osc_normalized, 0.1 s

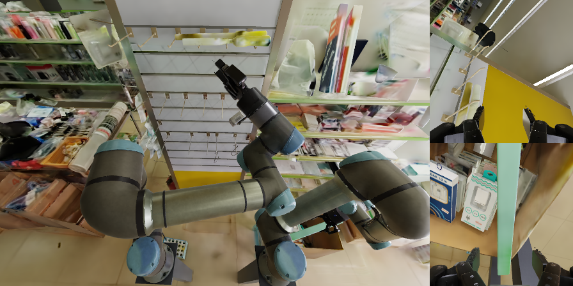R 221 -620 1027, -14 45 -88, -95 -30 0, 70. L 411 4 1895, 58 68 44, -62 3 78, 53. Camera -85 6 2110, 67 1 -74, 3 -100 0

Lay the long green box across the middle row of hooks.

[0.000, 0.000, 0.000, 0.000, 0.000, 0.000, -0.60, 0.002, 0.186, -0.036, -0.008, -0.009, 0.036, -0.21]
